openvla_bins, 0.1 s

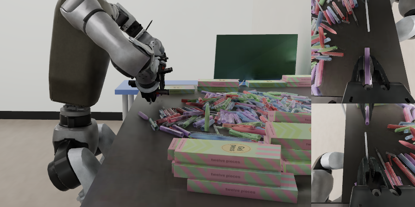R -14 -11 1087, 10 48 87, 99 3 -13, 4. L 9 -39 1227, 6 93 -37, -96 16 23, 11. Camera 258, -1 -98 -22

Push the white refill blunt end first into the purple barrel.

127 128 124 128 127 128 0 127 128 126 127 127 123 0
